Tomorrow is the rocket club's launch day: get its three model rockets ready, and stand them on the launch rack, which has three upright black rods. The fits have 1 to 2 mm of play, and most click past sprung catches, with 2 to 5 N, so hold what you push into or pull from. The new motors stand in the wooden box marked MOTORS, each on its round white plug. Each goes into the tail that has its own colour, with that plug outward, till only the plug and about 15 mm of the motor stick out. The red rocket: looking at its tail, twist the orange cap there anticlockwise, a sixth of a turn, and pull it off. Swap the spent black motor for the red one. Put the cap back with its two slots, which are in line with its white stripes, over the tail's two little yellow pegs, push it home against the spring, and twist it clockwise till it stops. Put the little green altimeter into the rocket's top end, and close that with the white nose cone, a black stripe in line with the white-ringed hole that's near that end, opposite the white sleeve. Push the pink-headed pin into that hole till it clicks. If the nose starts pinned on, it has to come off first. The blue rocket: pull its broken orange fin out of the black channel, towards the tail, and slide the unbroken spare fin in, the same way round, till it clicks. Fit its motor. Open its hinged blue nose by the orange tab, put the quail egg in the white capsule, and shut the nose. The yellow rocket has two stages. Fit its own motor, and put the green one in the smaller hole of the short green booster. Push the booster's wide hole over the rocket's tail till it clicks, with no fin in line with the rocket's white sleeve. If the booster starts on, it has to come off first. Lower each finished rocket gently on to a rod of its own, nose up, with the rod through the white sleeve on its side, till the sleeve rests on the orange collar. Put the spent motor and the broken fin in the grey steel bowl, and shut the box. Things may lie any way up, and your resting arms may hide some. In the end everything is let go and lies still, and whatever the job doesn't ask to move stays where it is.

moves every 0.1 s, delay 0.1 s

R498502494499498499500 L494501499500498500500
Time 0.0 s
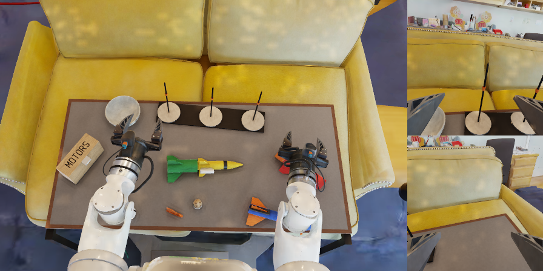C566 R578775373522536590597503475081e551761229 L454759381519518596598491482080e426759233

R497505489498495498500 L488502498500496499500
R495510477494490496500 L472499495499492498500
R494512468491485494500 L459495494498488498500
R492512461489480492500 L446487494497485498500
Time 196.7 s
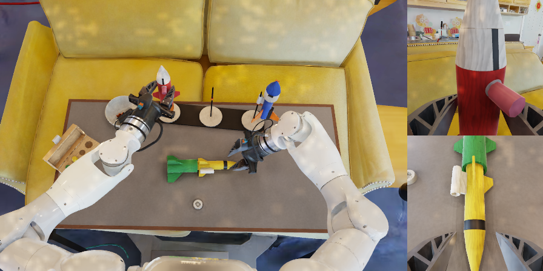C566 R523806362441580493493504600044e590730294 L468756409541513590591501459042e389728283

L500510499
L500508500
L500508500
L500511499
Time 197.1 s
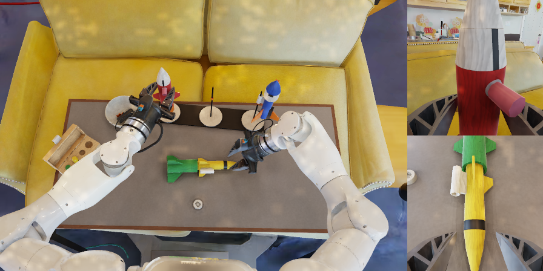C566 R523806362441580493493504600044e590730294 L469758409541512590591501459042e389729283

L500510498
L500509499
L500500500
L500500500
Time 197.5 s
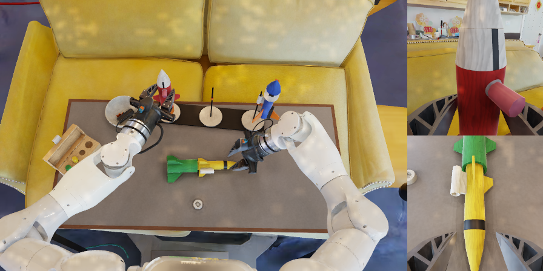C566 R523806362441580493493504600044e590730294 L468761409541513590591501459042e390730283

hold
hold
L499501501
L499503501
L500505500
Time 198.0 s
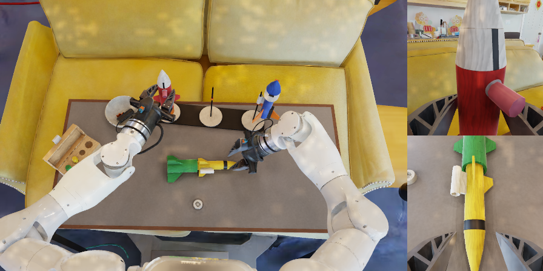C566 R523806362441580493493504600044e590730294 L468761409541513590591500459042e390730283

L500506500
L500509499
L500510499
L500509499
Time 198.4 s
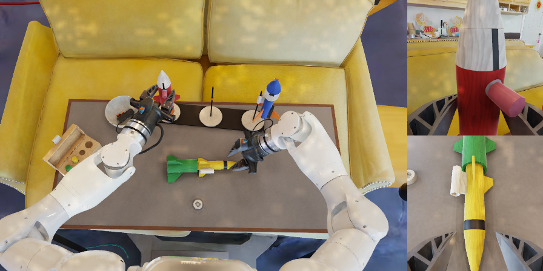C566 R523806362441580493493504600044e590730294 L468762409541513590591501459042e390730283

L500508499
L500509499
L500510499
L500510499
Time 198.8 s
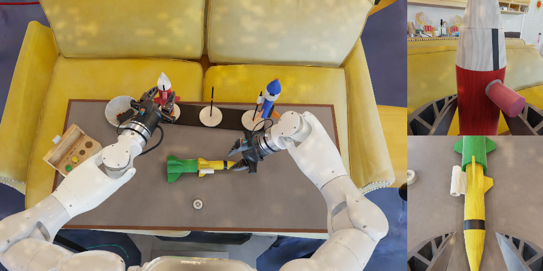C566 R523806362441580493493504600044e590730294 L468765409541513590591500459042e391731283

L500510499
L500510499
L500510499
L500510499
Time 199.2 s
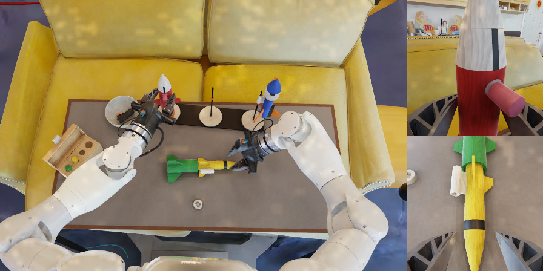C566 R523806362441580493493504600044e590730294 L468767409541513590591500459042e392732283

L500509499
L500509500
L500510500
L500509499
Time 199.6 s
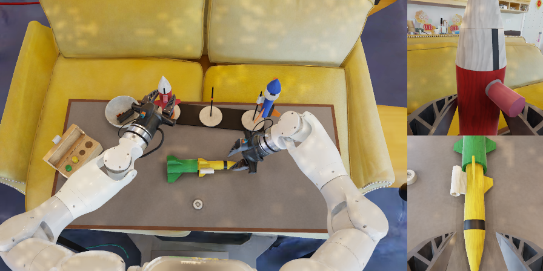C566 R523806362441580493493504600044e590730294 L468769409541513590591500459042e392733283

L500508498
L500507499
L501507499
L501507499
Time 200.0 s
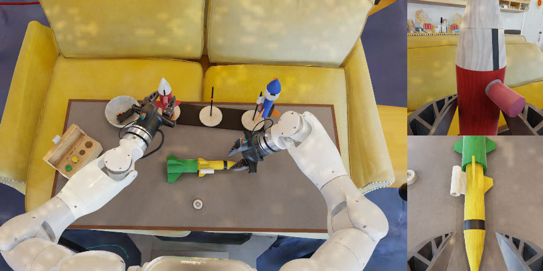C566 R523806362441580493493504600044e590730294 L468772409541513590591500459042e393734283

L500505499
L500504498
L500503499
L500502499
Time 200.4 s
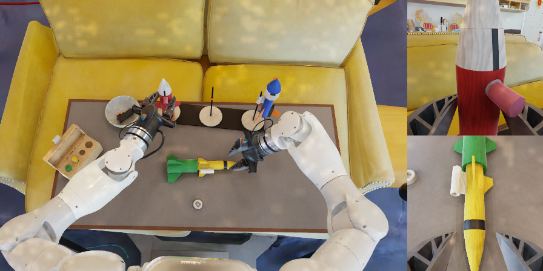C566 R523806362441580493493504600044e590730294 L468773409541513590591500459042e394735283

L500502499
L501502499
L501502499
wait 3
L500501499501500500515
L500501500501500500515
L500501500500500500513
hold
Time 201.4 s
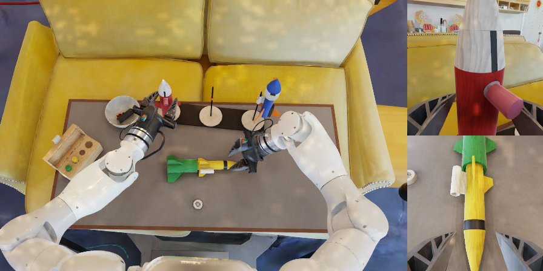C566 R523806362441580493493504600044e590730294 L469773409541512590591501459054e394735283

hold
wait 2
R500500499 L497499495
L495498489
L492497481
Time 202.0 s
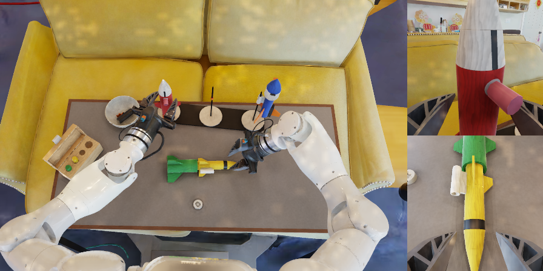C566 R523806362441580493493503600044e590730294 L468773408541512590591501459055e393734282

L490496475
L489496474500497500500
L490497476499495500500
Re502494502 L485500475499487499500
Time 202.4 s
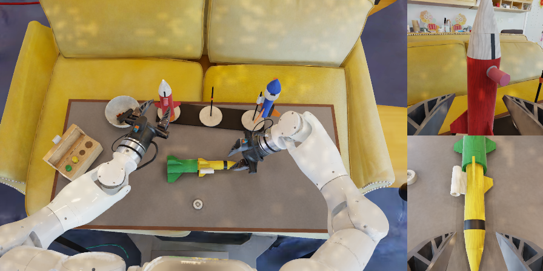C566 R523806362441580493493503600044e590730294 L463772399538513592592501462055e388730276

Re502494503 L477504474499478499500
R502500501 L475509471497474498496
L471512471497473498500
L467515472498472498491e518528488
